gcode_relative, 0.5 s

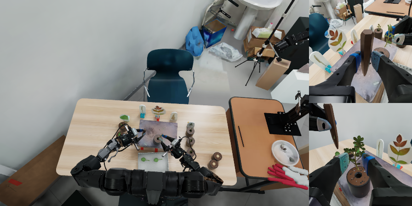R 301 -38 220, 64 76 8, 76 -64 -5, 21. L 312 73 260, 55 -79 -27, -83 -54 -13, 17. Camera -124 15 1309, 52 0 -85, 4 -100 2

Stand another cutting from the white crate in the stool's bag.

T1 G91 G1 X3.1 Y0.1 Z-0.6 A1.7 B-0.1 C-0.6 S17.9
T2 G91 G1 X0.0 Y0.0 Z0.0 A0.0 B0.0 C0.0 S0.0
